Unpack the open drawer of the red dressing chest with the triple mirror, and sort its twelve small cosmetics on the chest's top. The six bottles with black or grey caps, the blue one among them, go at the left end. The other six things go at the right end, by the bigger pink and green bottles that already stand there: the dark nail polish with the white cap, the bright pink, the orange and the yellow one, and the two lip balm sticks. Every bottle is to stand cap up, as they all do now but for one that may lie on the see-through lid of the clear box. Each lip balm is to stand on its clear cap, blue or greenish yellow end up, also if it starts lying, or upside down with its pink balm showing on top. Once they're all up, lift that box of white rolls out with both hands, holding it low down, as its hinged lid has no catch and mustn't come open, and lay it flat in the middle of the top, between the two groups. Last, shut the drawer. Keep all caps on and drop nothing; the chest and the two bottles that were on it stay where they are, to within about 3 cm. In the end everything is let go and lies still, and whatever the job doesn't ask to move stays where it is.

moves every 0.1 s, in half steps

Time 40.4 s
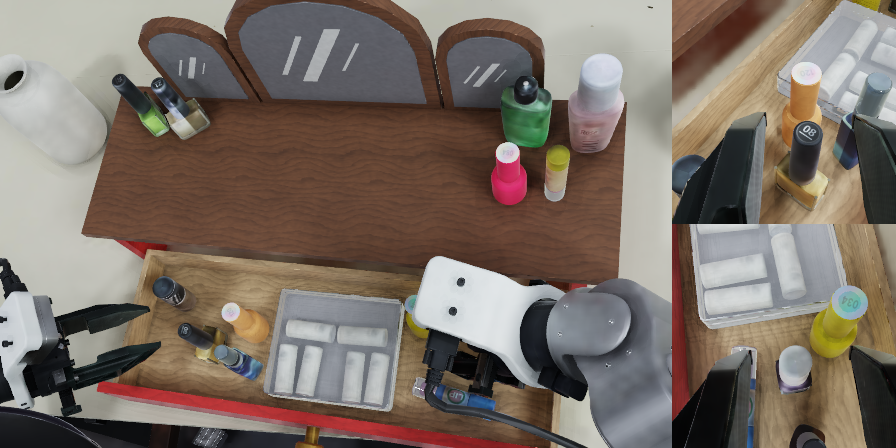C565 R484650285433571520531501595031e529612233 L424649289583543536540499408030e372634229

R498504500 L501506494
R498504500 L501506494
L501506494
L502504496
L502502496
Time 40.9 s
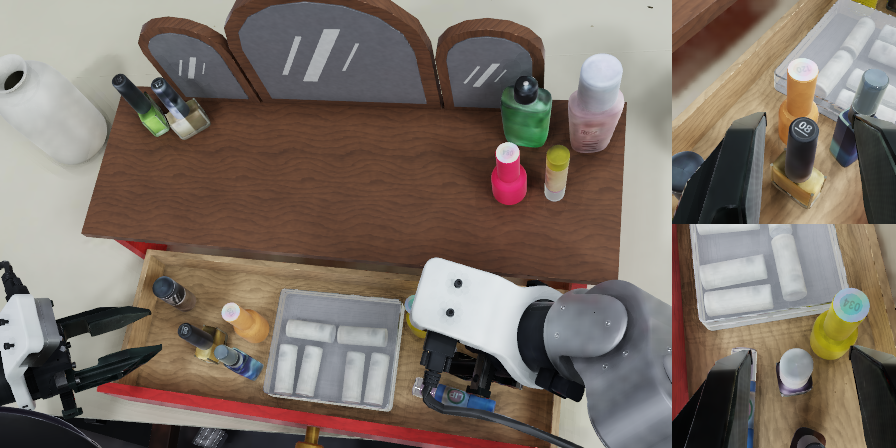C565 R483651285433571521530501595031e529612233 L424649289583543536540499408030e372634229

hold
hold
hold
hold
R498512502 L504512504
R496524502 L509522507
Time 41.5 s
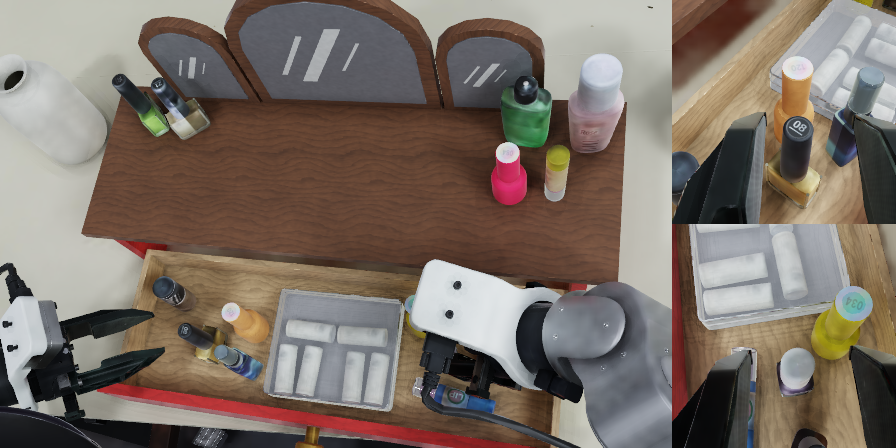C565 R483651285433571521530501595031e529613233 L425650289583543535539499408030e372634229

R492542505 L517540512
R493554507 L522552516
R493554507 L521552514
R496548504 L519548510
R498528504500498498469 L511530505500500502470
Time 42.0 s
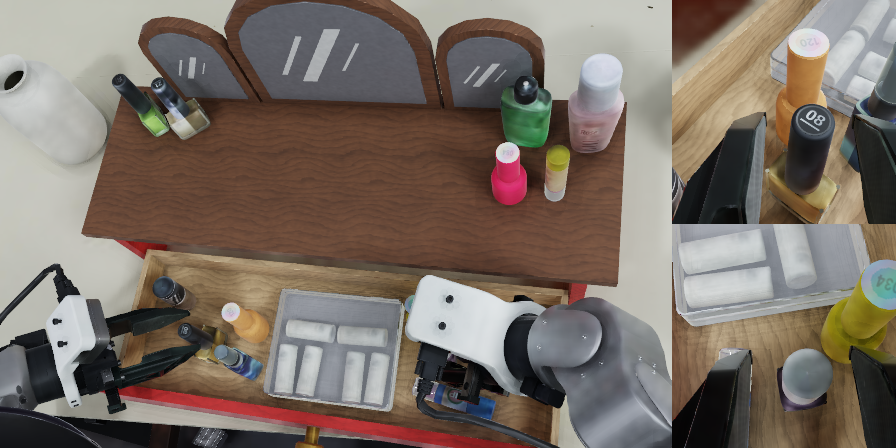C565 R481662286433571520530502595031e528621234 L429659291583543535539498408030e375639231

R500512504502500498469 L504514504500500502470
R502502502502500498483 L502504502500500500485
R502500500500500498484 L500502502500500500485
R502500500500500498484 L500502502500500500485
R502502500500500498484
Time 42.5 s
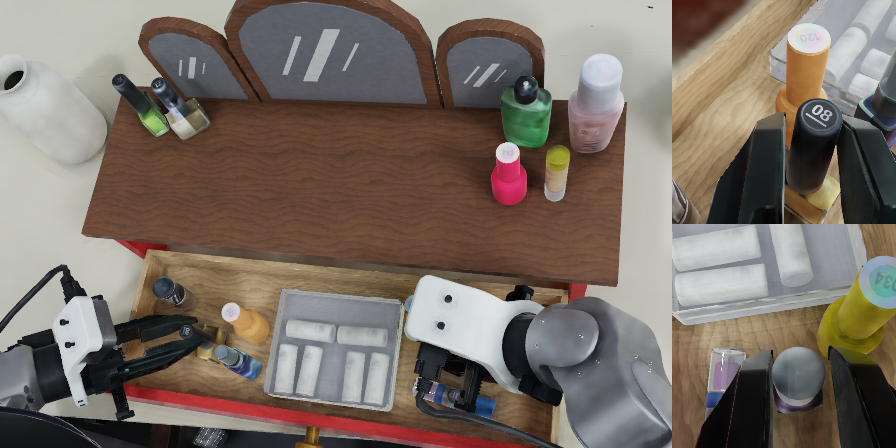C565 R481663286433571521530501595017e528621235 L430660291584543535539499408016e375639232

R502480500 L500482500
R502460500 L498460500
R498420500 L500420500
R492390501 L504390500
R492370497 L506368497
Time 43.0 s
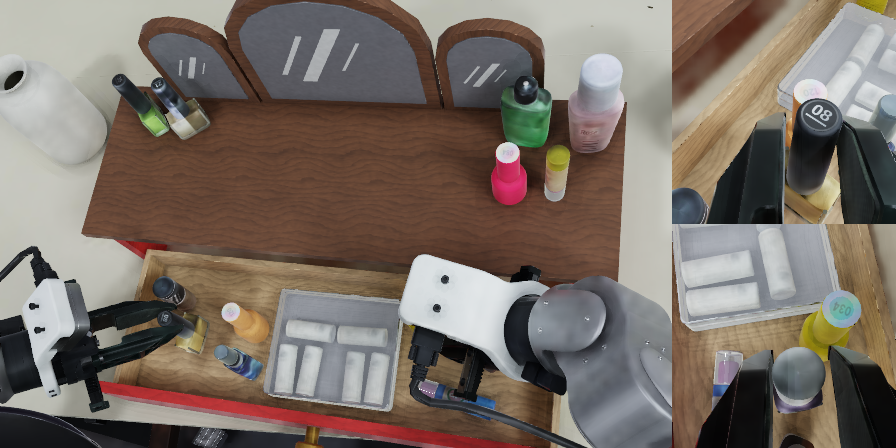C565 R482650287436573522531498595017e529614235 L429648292582545535539500408016e372635235

R491362495499498506490 L506360495
R491408495497498506490 L503406494
R493458495497500506490 L501456492
R498492498497502506490 L500490496
R498494500 L500492500
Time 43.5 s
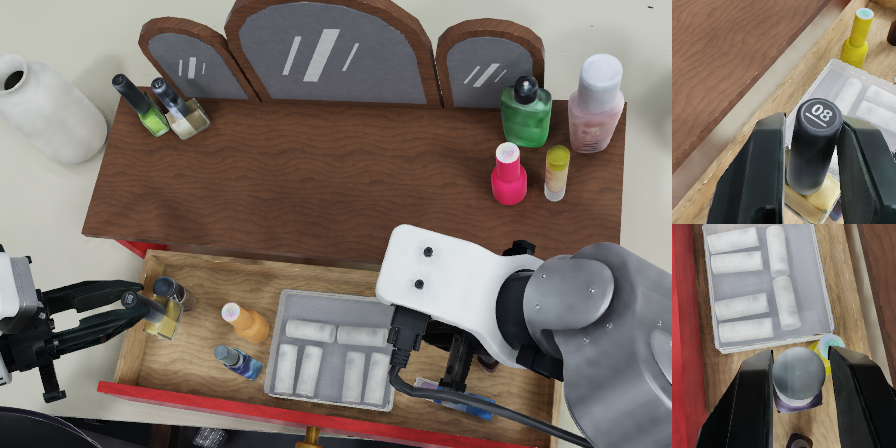C565 R481636286435573520530500596017e529607236 L430633291583544535539499408016e370629240

R498492502 L500494500
R498492504 L500494500
R500494504 L500496500
R500496502
hold
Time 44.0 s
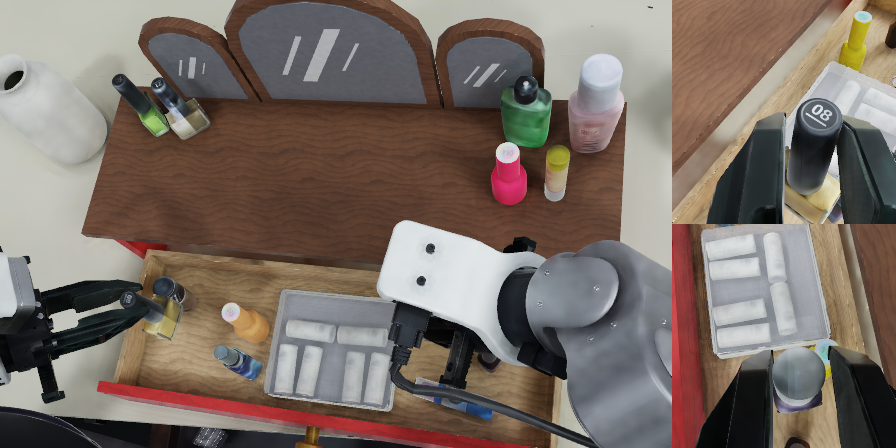C565 R481635287434572521530500595017e529607236 L430633291583543535539499408016e370628240

hold
hold
hold
R505500506498502500490 L497500510500494500490
R509500511498506498490 L494498523500490500490
R518500520500512498490 L490498541498480500490
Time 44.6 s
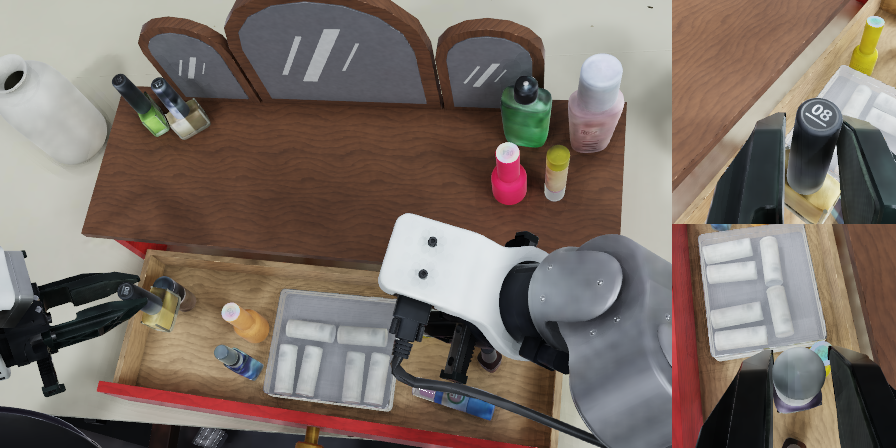C565 R481634287433571522531500595017e528607237 L429632293582543537541500409016e370628241

R524504526498516498490 L487502553498474500490
R529502535500520500490 L484504566496468500490
R534502543500522500490 L483504574496464500490
R536504543500522498490 L481506578496462500490
R538504545500524498490 L479508578496462500490
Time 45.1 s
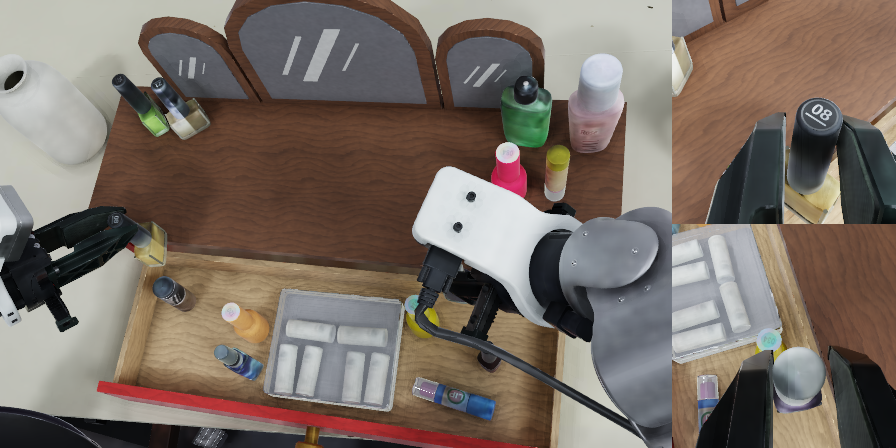C565 R488634295437571531544501590017e528608239 L425631310569543559565500424016e372628249

R538504543498524498490 L479508578496462500490
R538504543498524498490 L479508578496462500490
R536508539500522498490 L481510576496462500490
R533512535500520496490 L481510574496462502490
R525516528500514496490 L484514562496468502490
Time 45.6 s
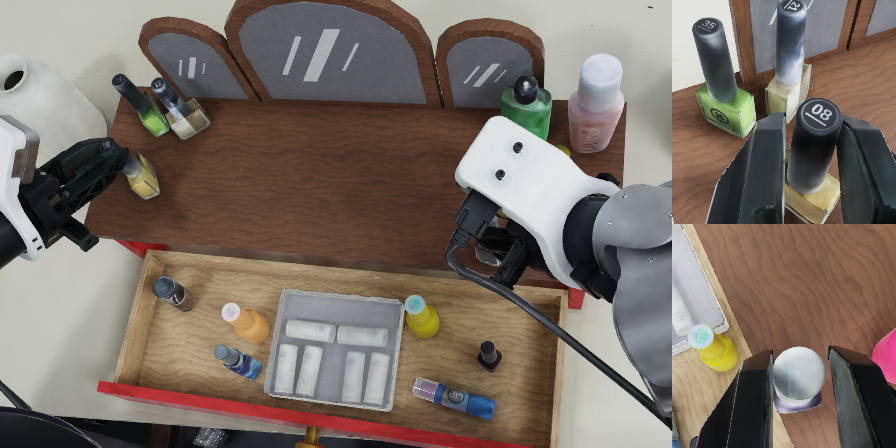C565 R494635303442571539557502582017e528609242 L421632327549543575584499446016e376630259

R518518520500510496490 L487520551498474502490
R511520511500506498490 L491524533500484502490
R507518507 L492518525502490504490
R503510506502500498516 L497506514504496504516
R501502506504500498516 L499506506502498504516
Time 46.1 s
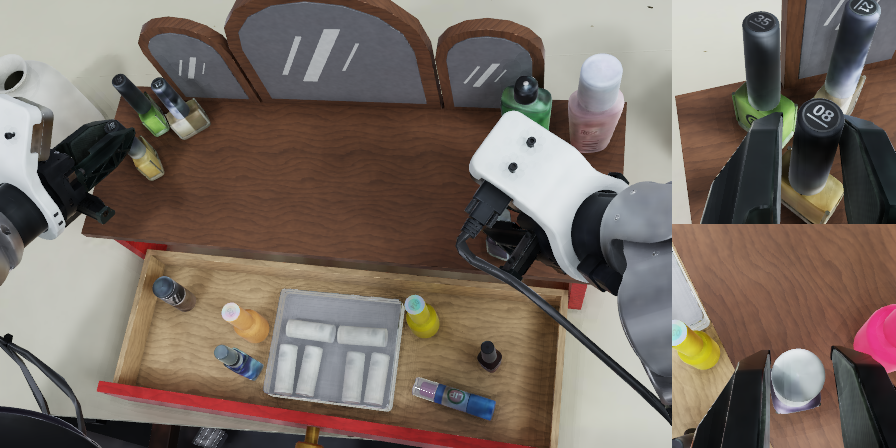C565 R496638304443572541560502580024e527611243 L419636333542544579589498454023e379632262

R500502502502500498512 L500504502500500504512
L502496502
L504496502
L502494502
L502494502
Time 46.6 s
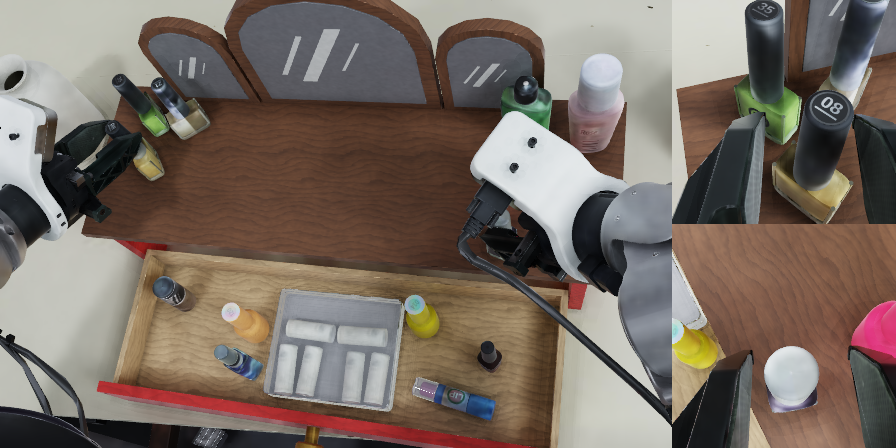C565 R496639305444572541561502580031e527611243 L419637333541545579589499455030e379632262

R506486497 L499484490
R513472493 L492474481
R523452484 L485456467
R526438480 L482446455
R519456484 L489462467
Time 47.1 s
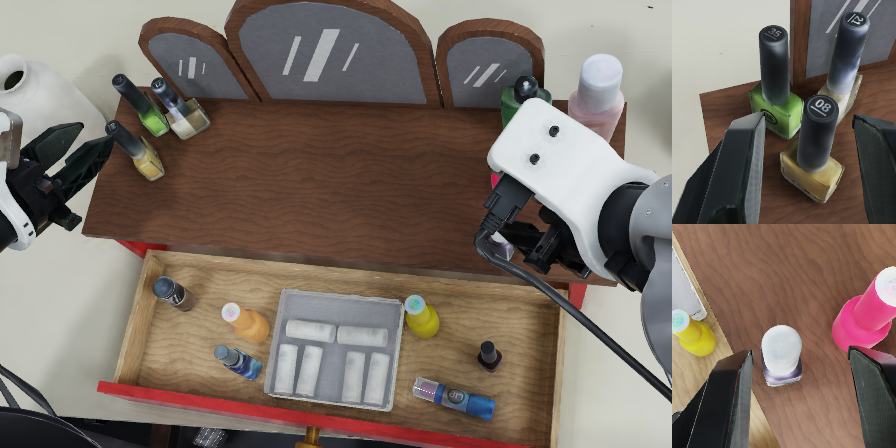C565 R500630303445572542560499580031e528607241 L416629328540544580589501455030e377629261

R507482491 L496484480
R502498496 L499500494
hold
hold
hold
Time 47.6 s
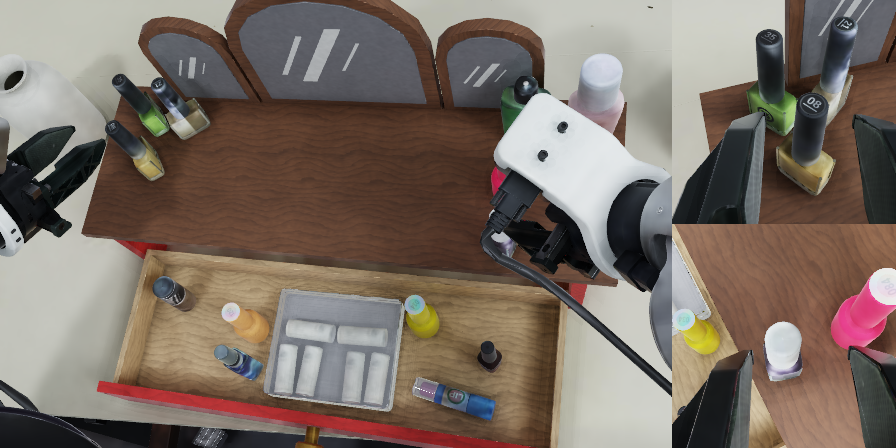C565 R501629302445572542560500580031e528605241 L416628327541544580589500454030e377628260

hold
hold
hold
hold
R492500497500502500500 L503506492500504500500
R485500493502502502500 L506510481500510500500
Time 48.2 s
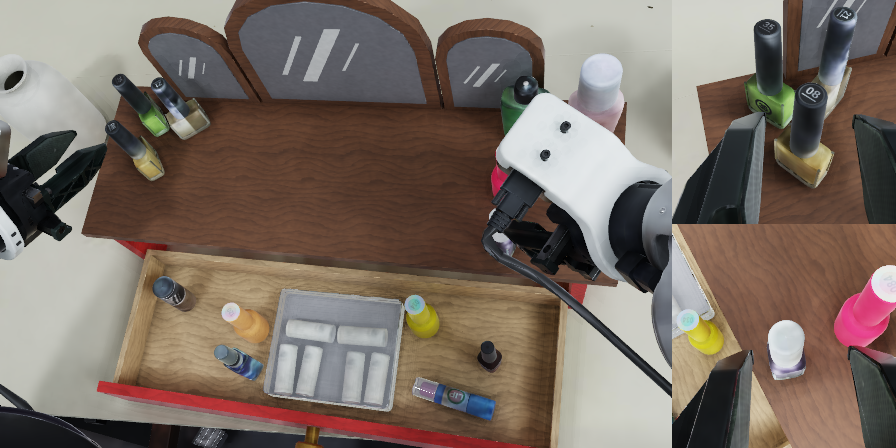C565 R500629302444572542561501579031e528605240 L416629326542545578588499453030e376629259

R471500489504504502500 L515514466502520500500
R458498484506504503500 L520512458504526500500
R446496479507506505500 L525518445506534499500
R444498477507506505500 L529518439506538499500
R444504479509506505500 L528518437508540499500
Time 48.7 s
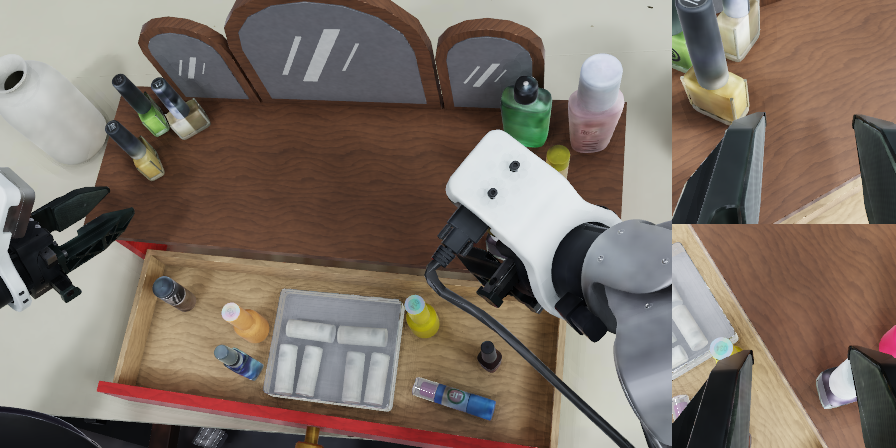C565 R492630298445569547566500576031e528607237 L421636313560546565575496434030e373631250

R450516480507506507500 L530516437508540501500
R460532484507506507500 L530520437508540501500
R469540487509506505500 L530522435508542501500
R473548490509508505500 L530524435508542499500
R475546494511508505500 L528524437506540499500
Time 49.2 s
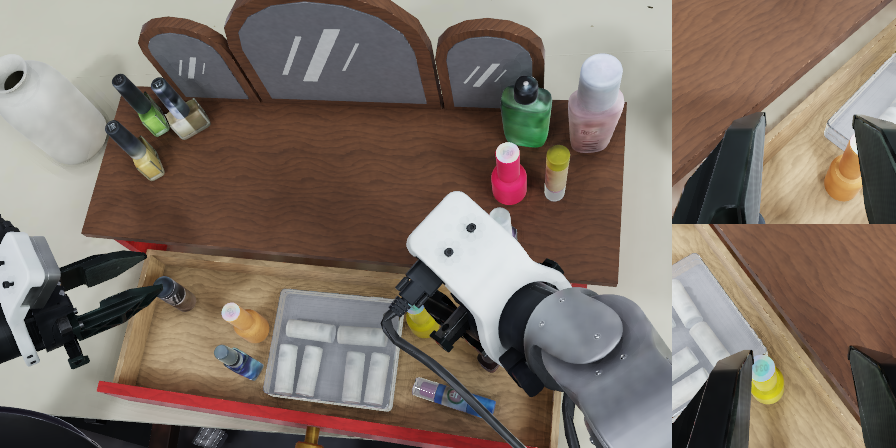C565 R484639294444564553570502572031e528617235 L427642298578544545551497414030e371632240

R484530495508504503500 L522516456504528500500
R488526499508504501500 L519516462504524500500
R490526501508504501500 L517518462502522500500
R488530497506504501500 L517520462502522500500
R492526497 L515514468502518500500
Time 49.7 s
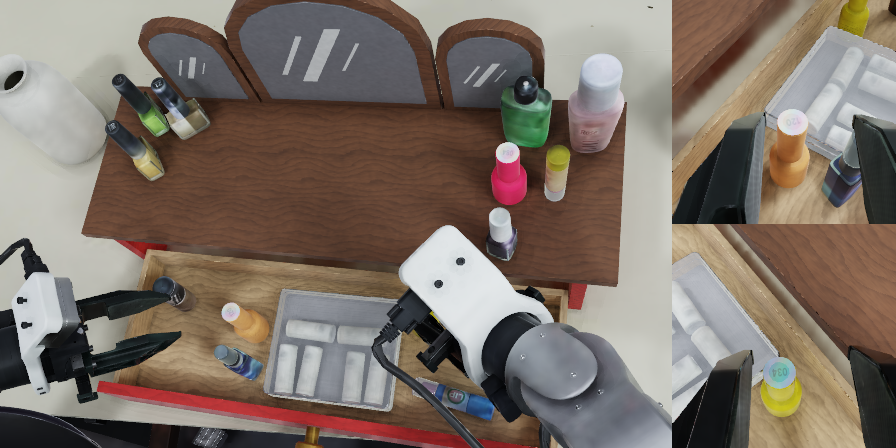C565 R482645293444561556572502569031e527624232 L431645291584544532537498407030e371633236

R492520499504502500500 L514512475502516500500
R492518499 L510512477502514500500
R492516497502502502500 L510512479500512500500
R492516497 L508512481500510500500
R492516497 L509510483500508500500
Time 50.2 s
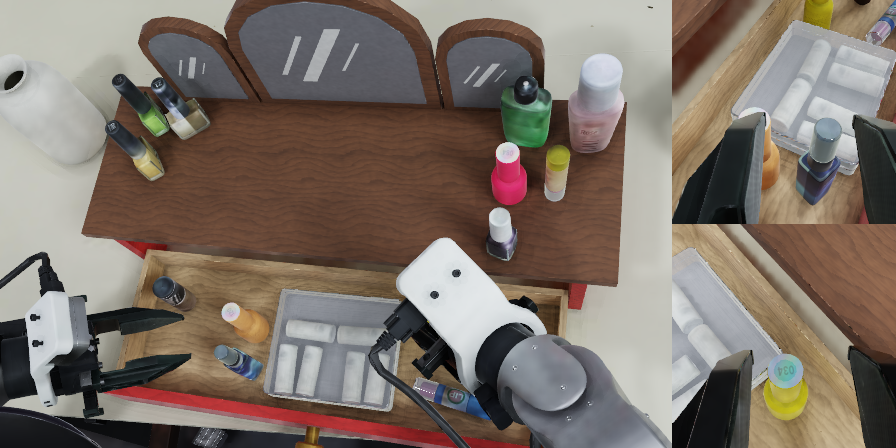C565 R480648293445560558573501568031e526627231 L433647286587543524527499404030e371633235

R494514497504502502500 L507510483500508500500
R494512497 L507508485500508500500
R494506497 L505506489
R494502499 L503504494
R496502496 L502504496
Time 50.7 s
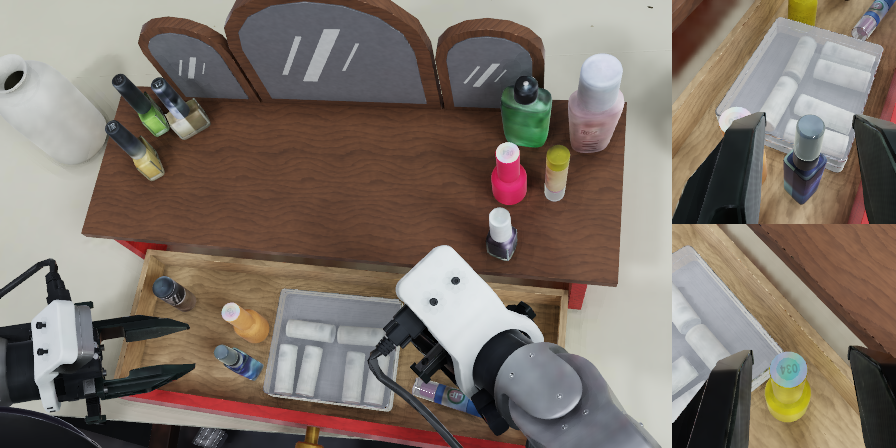C565 R480650293445559559574501567031e526628230 L433648284588543521523499403030e372633235

R496502496 L502504496
R496502496 L502504496
R496502498 L502504496
hold
hold
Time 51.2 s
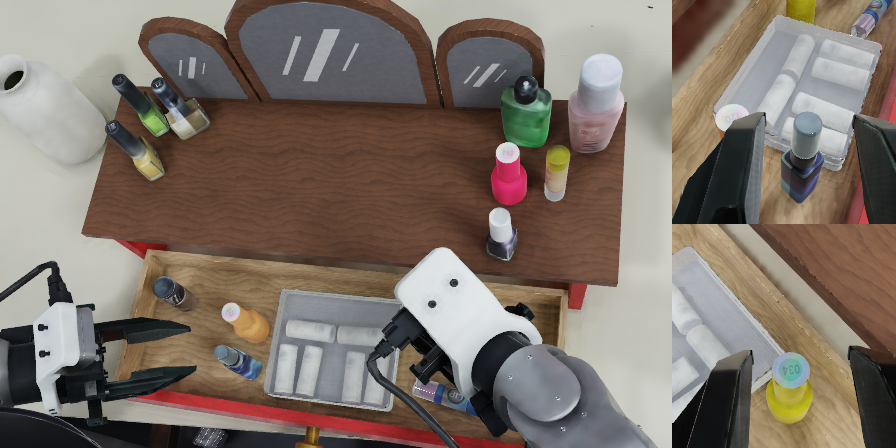C565 R480650293445559560574500567031e526629229 L433648284588543521523499403030e372634234

hold
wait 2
R496512502 L506510501
R494522505 L510522503
R491540511 L519540506
R491552515 L523552510
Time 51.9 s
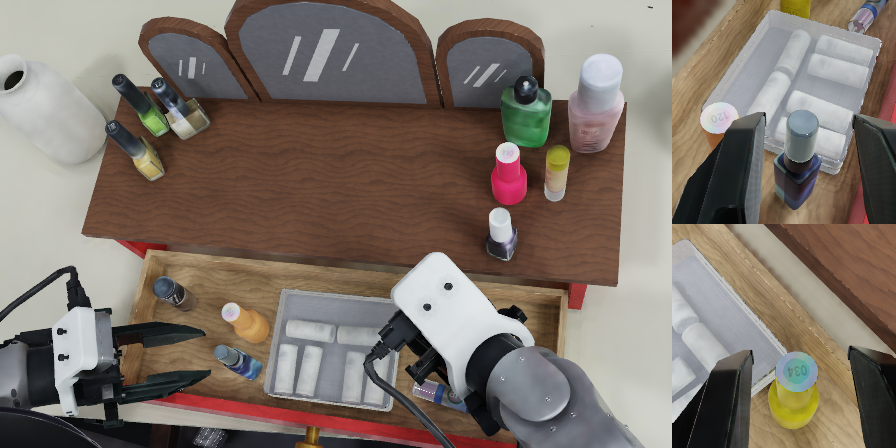C565 R478655294445558560574500567031e525631229 L436653284588543520522499403030e373636235

R493552515 L523550508
R493544511 L521546506
R497526506500498498470 L512528505500500502470
R498512502500498498469 L504514504500500502470
R500502502500498498483 L500502502500500500484
